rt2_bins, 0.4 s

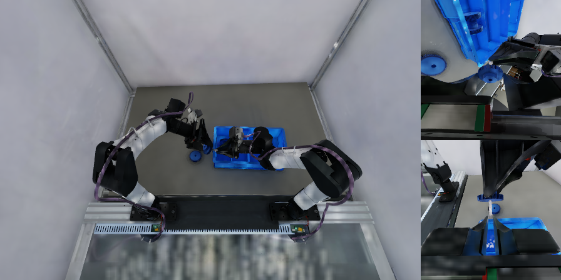R 240 11 139, 9 99 -10, 100 -9 -1, 12. L 252 67 165, -6 -80 -60, -11 -59 80, 61. Camera -103 19 855, 48 4 -87, 0 -100 -4

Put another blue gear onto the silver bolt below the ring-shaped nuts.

0 128 128 128 128 128 128 255 129 119 121 128 128 128 193
